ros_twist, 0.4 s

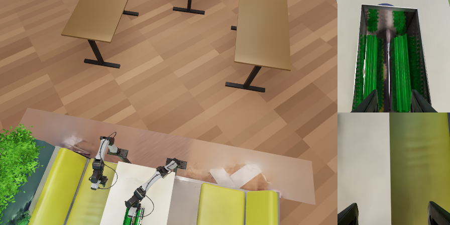R 356 -289 569, 57 0 -82, 0 -100 0, 68. L 510 24 505, 68 -12 -72, -2 -99 14, 34. Camera 407 311 2421, -41 -8 -91, -19 98 0

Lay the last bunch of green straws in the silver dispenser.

right_twist: {linear: {x: 0.000, y: 0.000, z: 0.000}, angular: {x: 0.00, y: 0.00, z: 0.00}}
right_gripper: {position: 0.068}
left_twist: {linear: {x: -0.134, y: 0.222, z: 0.047}, angular: {x: 0.17, y: 0.10, z: -0.01}}
left_gripper: {position: 0.048}
